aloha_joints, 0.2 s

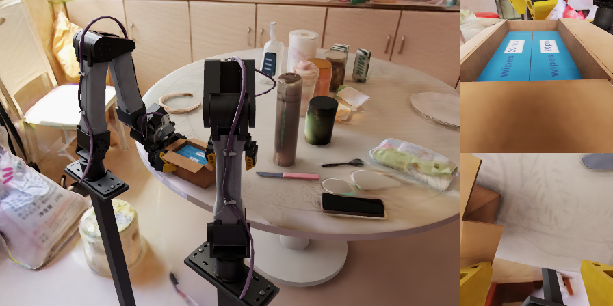R joints 41 99 73 -67 1 11, 225 -70 89, -2 -5 -100, 50 -87 3, 77. L joints 1 103 18 14 77 71, 199 104 33, 10 -97 -21, -100 -10 0, 72. Camera -427 -637 730, 61 54 -57, 66 -75 0
[0.022, 1.806, 0.310, 0.248, 1.350, 1.236, 0.78, 0.709, 1.725, 1.273, -1.168, 0.019, 0.191, 0.83]

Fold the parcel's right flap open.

[0.026, 1.792, 0.298, 0.260, 1.329, 1.217, 0.60, 0.709, 1.720, 1.245, -1.119, 0.019, 0.183, 0.82]
